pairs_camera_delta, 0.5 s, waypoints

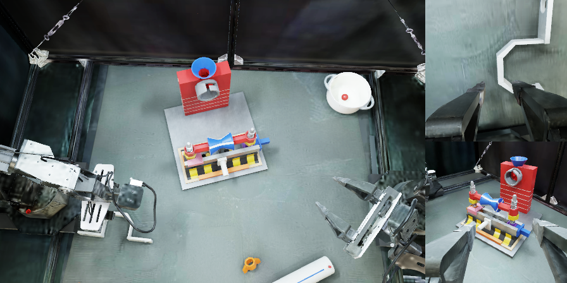R 234 104 706, -77 -57 29, 64 -73 25, 59. L -246 165 882, 17 43 89, -10 90 -42, 27. Camera 943, 0 -36 -93

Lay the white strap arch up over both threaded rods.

R: grip=+1 | L: position x=+4 y=+21 z=+40 rotation rx=+0.6 ry=-0.1 rz=+0.4 grip=-1
